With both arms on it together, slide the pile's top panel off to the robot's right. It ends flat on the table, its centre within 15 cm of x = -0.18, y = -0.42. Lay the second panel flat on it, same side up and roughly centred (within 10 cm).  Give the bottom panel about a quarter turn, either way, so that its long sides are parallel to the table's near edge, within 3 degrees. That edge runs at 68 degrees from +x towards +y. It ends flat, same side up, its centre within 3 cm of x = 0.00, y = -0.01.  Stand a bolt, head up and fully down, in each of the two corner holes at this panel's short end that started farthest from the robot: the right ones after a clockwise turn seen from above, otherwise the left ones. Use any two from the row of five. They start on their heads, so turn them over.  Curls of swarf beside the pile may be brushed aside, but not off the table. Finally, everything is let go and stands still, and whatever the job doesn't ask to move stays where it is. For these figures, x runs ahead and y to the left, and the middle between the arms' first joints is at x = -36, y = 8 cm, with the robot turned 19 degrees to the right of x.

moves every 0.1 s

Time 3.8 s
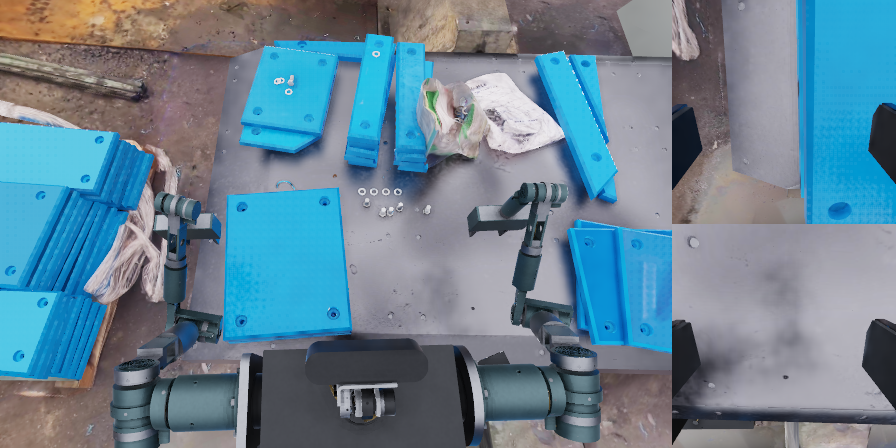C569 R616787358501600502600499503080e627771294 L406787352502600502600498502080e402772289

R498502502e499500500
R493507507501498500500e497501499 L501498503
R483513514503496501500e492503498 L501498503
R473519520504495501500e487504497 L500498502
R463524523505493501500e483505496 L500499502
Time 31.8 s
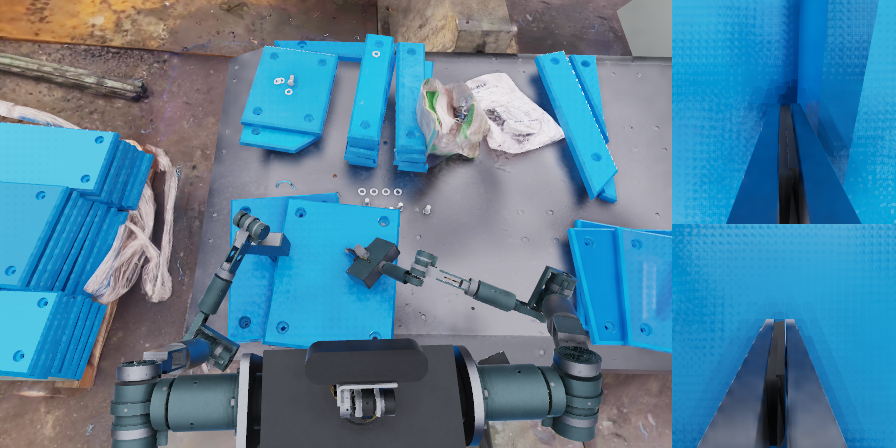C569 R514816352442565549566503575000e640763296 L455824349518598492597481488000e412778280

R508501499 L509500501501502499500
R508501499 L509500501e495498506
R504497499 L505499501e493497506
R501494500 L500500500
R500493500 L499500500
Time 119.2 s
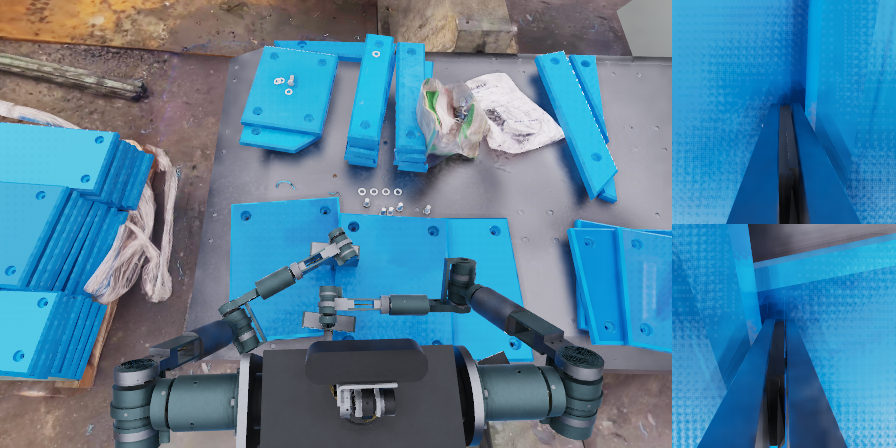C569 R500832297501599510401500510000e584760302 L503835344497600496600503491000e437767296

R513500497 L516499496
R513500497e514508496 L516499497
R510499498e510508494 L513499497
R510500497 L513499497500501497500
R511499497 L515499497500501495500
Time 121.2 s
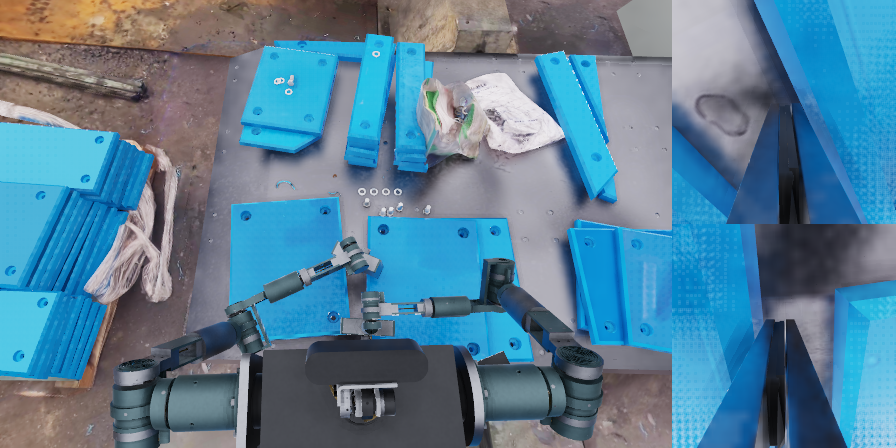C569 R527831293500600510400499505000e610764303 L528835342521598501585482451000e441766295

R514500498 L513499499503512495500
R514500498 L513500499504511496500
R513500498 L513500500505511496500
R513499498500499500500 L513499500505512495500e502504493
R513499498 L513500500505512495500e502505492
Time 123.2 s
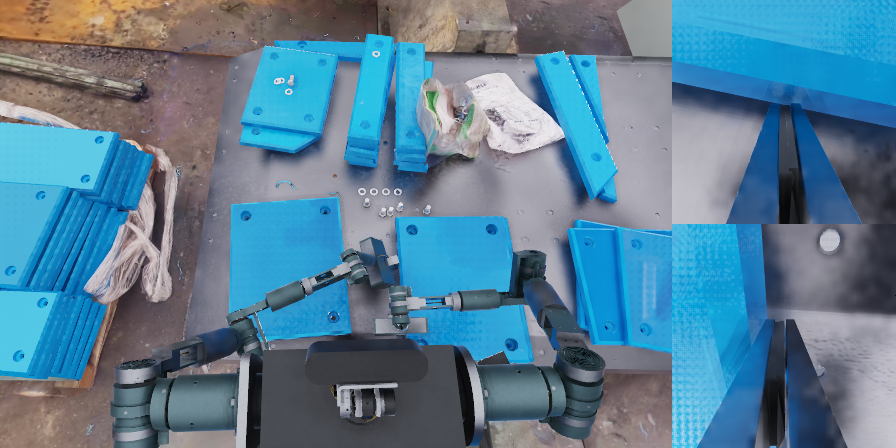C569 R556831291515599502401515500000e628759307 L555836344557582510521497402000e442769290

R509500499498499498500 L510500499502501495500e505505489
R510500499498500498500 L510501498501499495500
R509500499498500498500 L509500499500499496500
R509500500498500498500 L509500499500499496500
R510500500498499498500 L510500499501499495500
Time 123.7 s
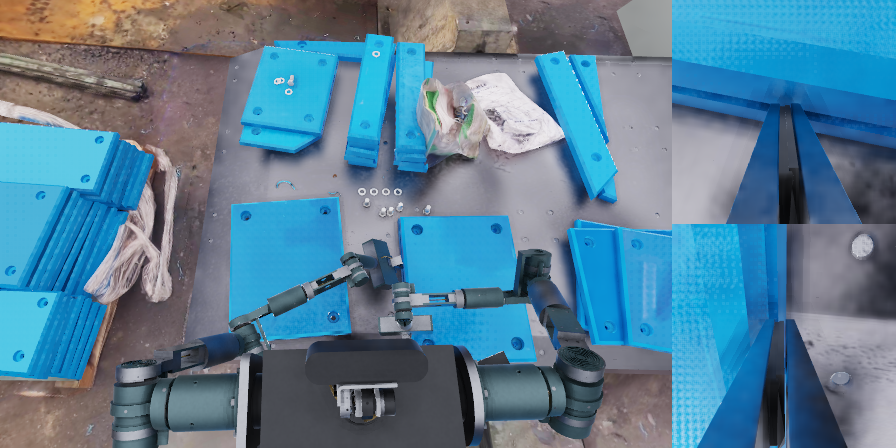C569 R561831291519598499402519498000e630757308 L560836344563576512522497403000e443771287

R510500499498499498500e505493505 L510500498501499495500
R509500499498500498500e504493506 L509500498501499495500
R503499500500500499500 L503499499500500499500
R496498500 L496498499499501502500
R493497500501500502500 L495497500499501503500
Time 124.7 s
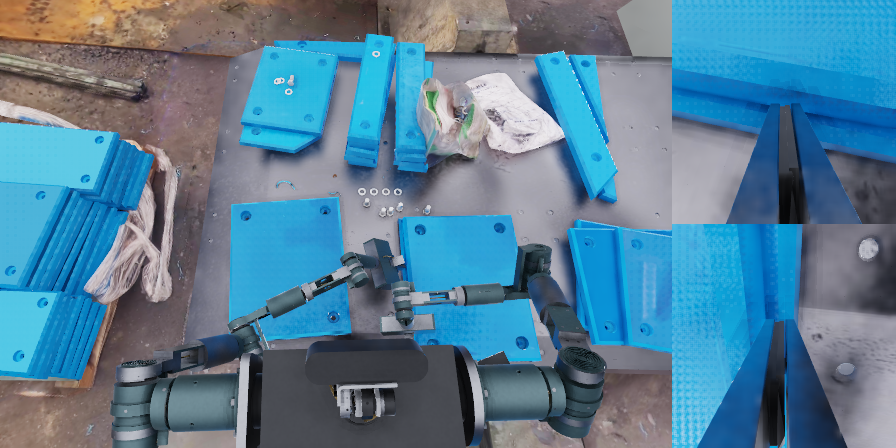C569 R562826291521598499402521498000e629755311 L560830343565575512522496403000e442771286

R496485500 L497486501
R496485501e496491510 L498486501
R496486501e495490510 L498486501
R496490502 L498490500
R497496500 L499496500
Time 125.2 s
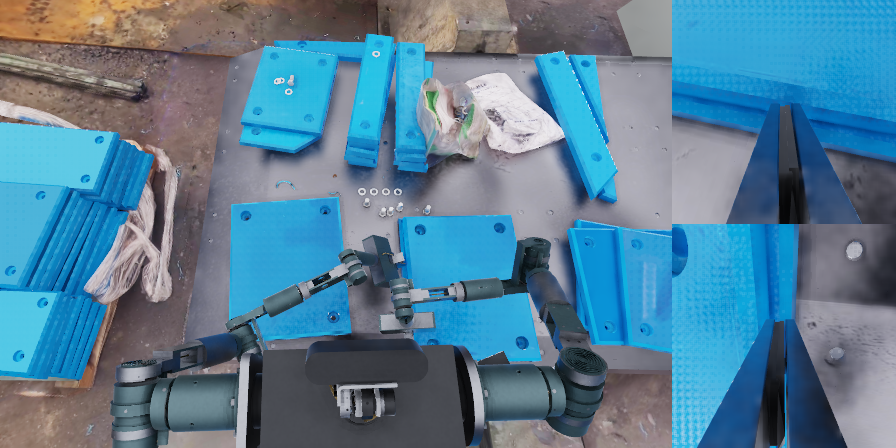C569 R560820291521598499402521498000e627752314 L559823343565575512522497403000e440771287

hold
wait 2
L486503509501503504500e494497508
L450509530506508512500e476492526
L408507555511514521500e455483545
L378496571512518527500e442470556
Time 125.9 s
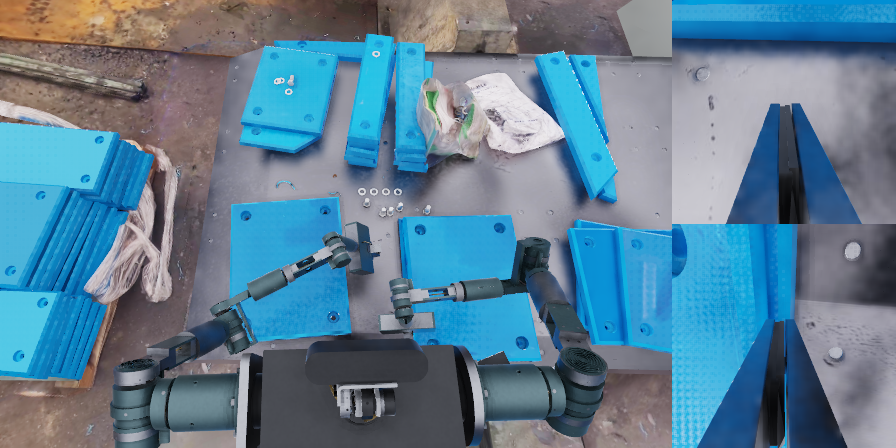C569 R560820291520598499402520498000e627752314 L532826356548587510504509400000e429767298

L371477574511519527500e440460555
L386466562508515522500e447459544
L426471539504509514500e465471527
L470487517502503506500e487487511
L495497504
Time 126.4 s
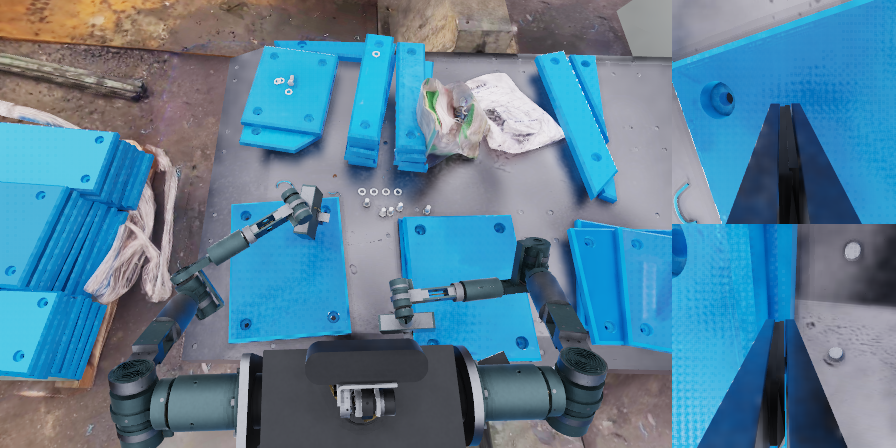C569 R560820291520598499402520498000e627752314 L491816377524597511483516403000e409753314

hold
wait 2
L486504509500499502500e497500500
L449514531500497506500e490499499
L405525548499494510500e482499498
L374532547496492513500e478499497
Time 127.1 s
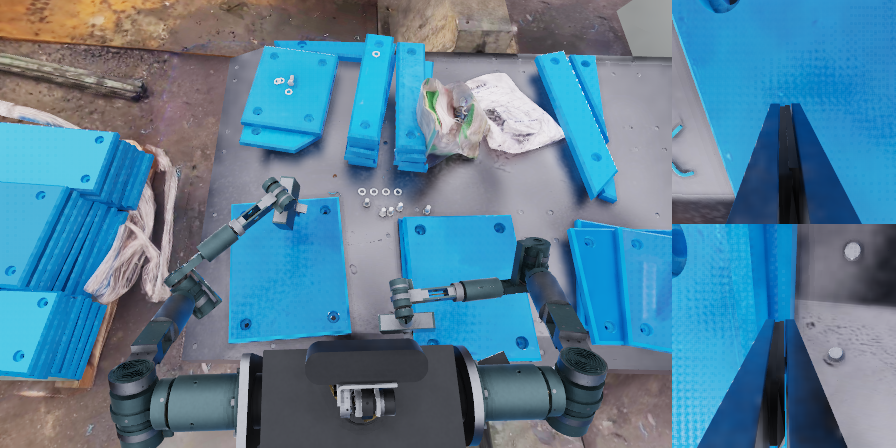C569 R560820291520598499402520498000e627752314 L464823390513599510485512402000e405753314

L367533531493492513500e478498497
L386528512492493509500e481498497
L428517502494496505500e488499497
L472507499497498502500e496499499
L496501500
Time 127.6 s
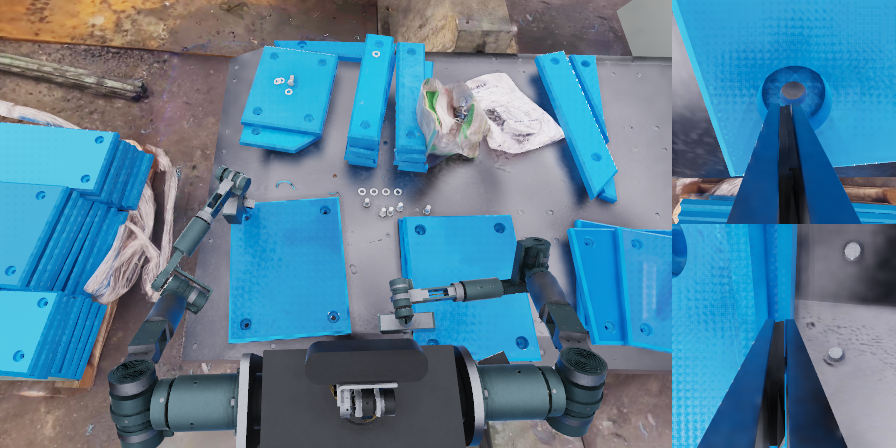C569 R560820291520598499402520498000e626753313 L423833394500600501493501400000e397752312

hold
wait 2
R491501504501503502500e496504498
R466505511504511505500e482514492
R437509519506522509500e463526483
R417509522506531512500e449533472
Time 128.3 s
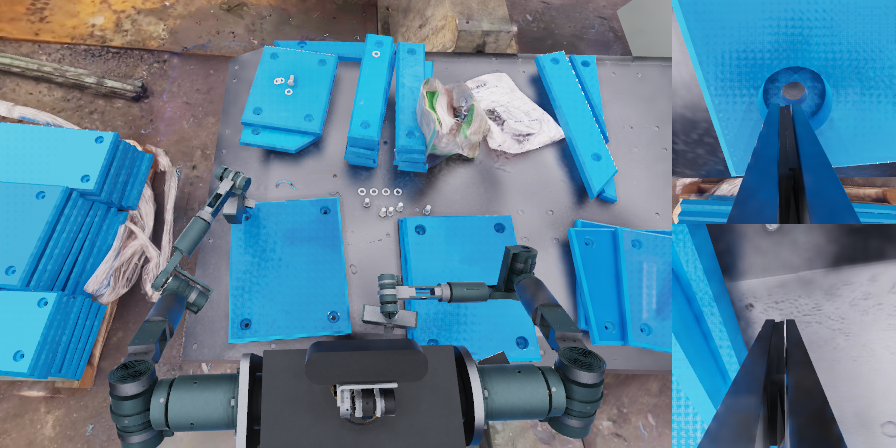C569 R542822298511599503403510522000e617759308 L423833394500600501493501400000e397752312

R411508521504538512500e440534463
R416508516501540510500e435530456
R429509509497539507500e437522454
R445511500495535504500e444514457
R462510494494527501500e456507465
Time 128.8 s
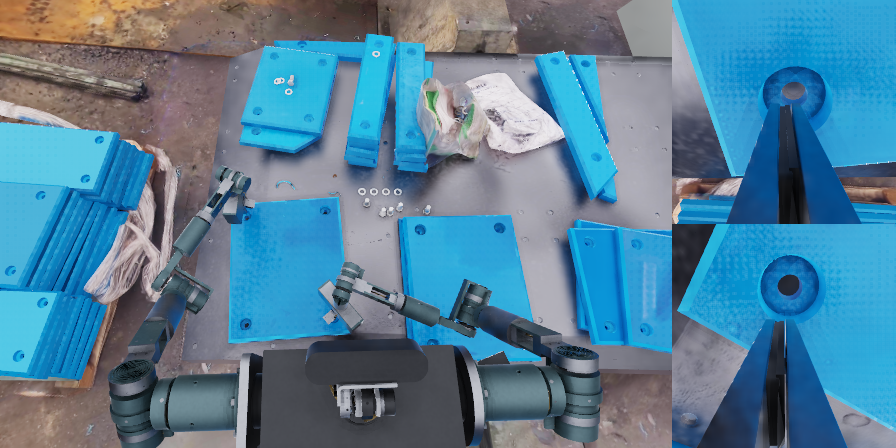C569 R506827304500600499439500579000e589771288 L423833394500600501493501400000e397752312

R478506493495516500500e473502478
R491502496498506500500e490501491
R498500499
hold
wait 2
R501506500 L501505499
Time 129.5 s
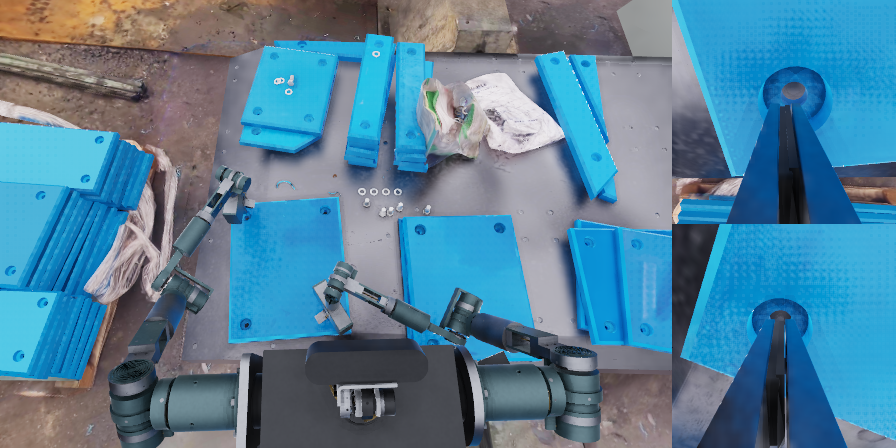C569 R502828303500600497447503585000e583771283 L423833394500600501493501400000e398752312

R503512500 L502509497
R503514500 L503511496498500500500
R502511500500501500500 L502509497
R501507500 L501507498
R500506500e504498507 L500506500
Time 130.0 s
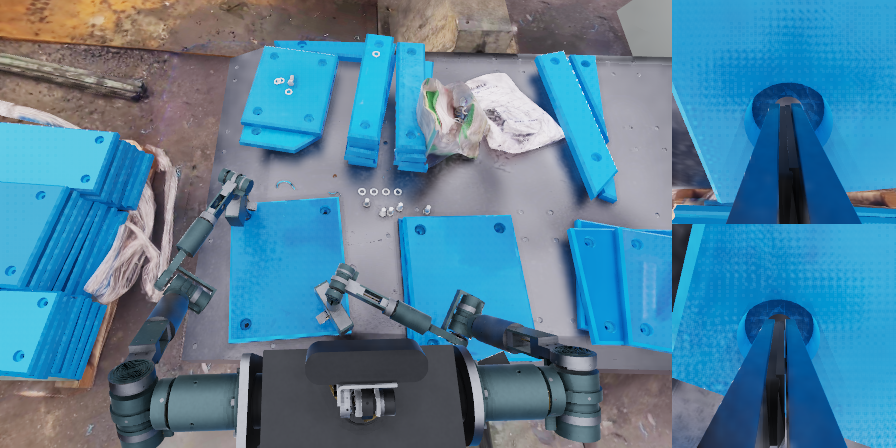C569 R502834303499600496448503586000e584772282 L424838393501600500493500400000e399752313

R500506500e504498508 L500506499
R501506501 L500506499
R501507500 L500506500
R500507500 L500507500
R502503500 L499504498500499500500
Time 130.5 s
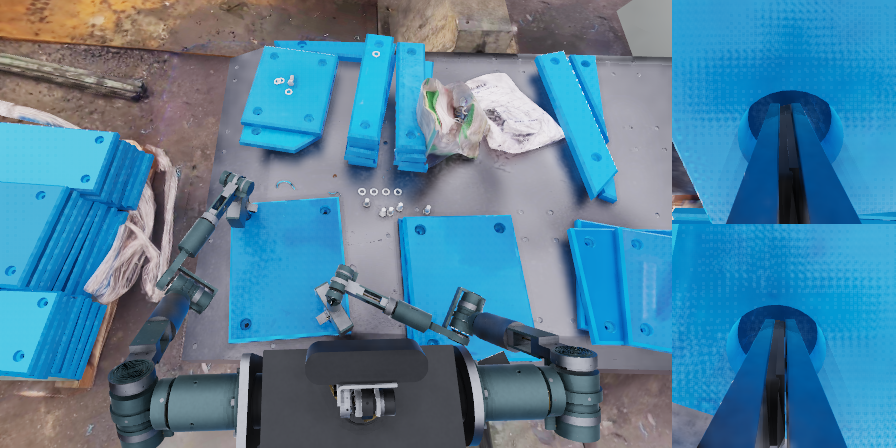C569 R503837303499600497449502586000e585772283 L424840393501600500493500400000e400752313

R504500501500501500500 L498501497499498500500
R505500502 L498500497499498500500
R505501502499502500500e507499507 L498500498499498501500
R505500502e507499507 L498500498499498500500
R506500504501502500500 L498500497499498500500
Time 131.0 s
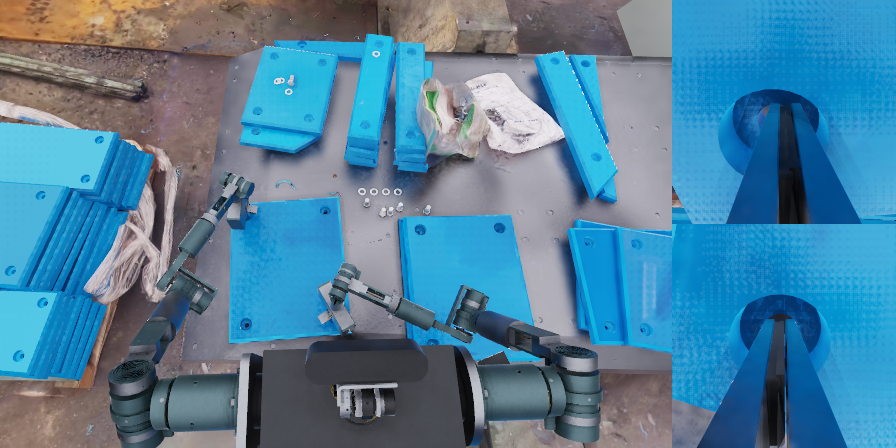C569 R504837304498600496451503587000e587772285 L424841391500600498496498400000e400753312

R506500503 L498500497500498500500
R506501502500502499500 L498500497500498500500
R507501503 L497500496499497500500
R507501504500502500500 L497500496
R508501505500503500500 L497500496500497500500
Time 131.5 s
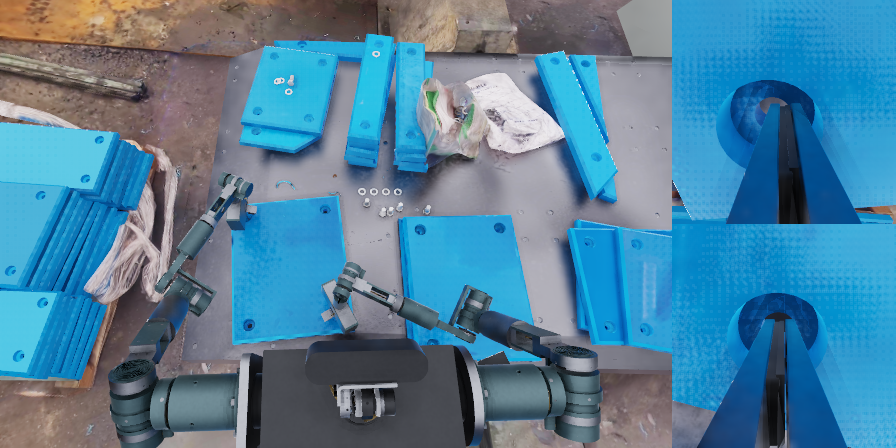C569 R506837305498600496454502589000e590773285 L424840390501600498501498400000e399754311

R509501506500503499500e508498507 L496500495499496501500
R509501507500503499500e508498508 L496500494499496501500
R509501508500503499500 L495500494500496500500
R509501507500503500500 L495500493500497500500
R510501506500504500500 L495501493499497500500
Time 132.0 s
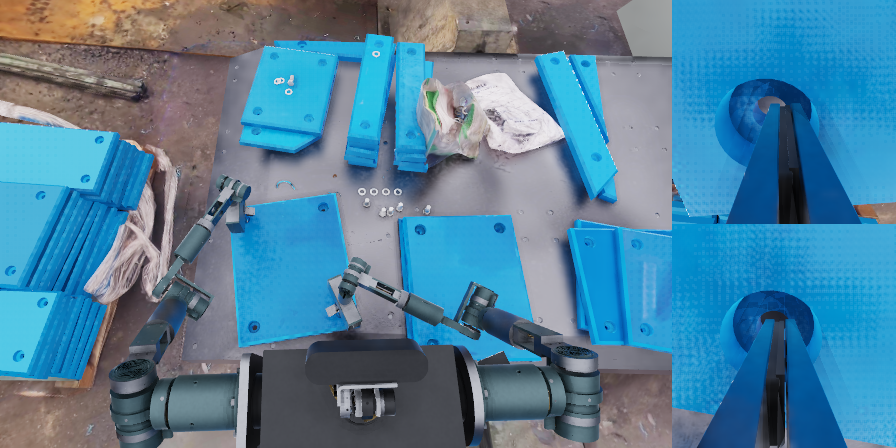C569 R510837308498600496460503591000e593772287 L422840387501600497507497400000e397756309

R510501506500504499500 L495501494499496500500
R509501507500503499500 L495500494499496501500
R509501507500503499500 L495500492499496501500
R509501508500504499500 L495500492500496500500
R510501508500504500500 L495501492500496500500
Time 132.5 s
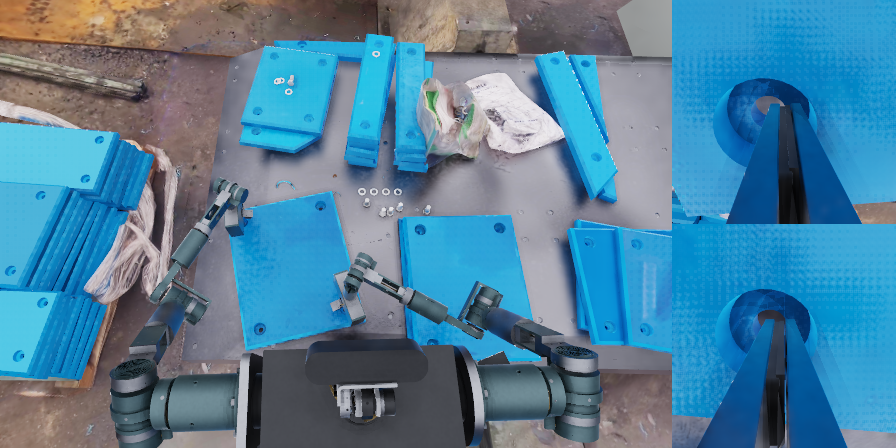C569 R514837312498600496466503594000e596773288 L421840384501600496515496401000e395758306

R510501508500504500500 L495501491500496501500
R510501508500504499500e508498506 L495501491500495501500
R509501508500504499500e507498506 L495501491500495500500
R509501509500504499500 L495500491499496500500
R510501508500504499500 L495501491499496501500
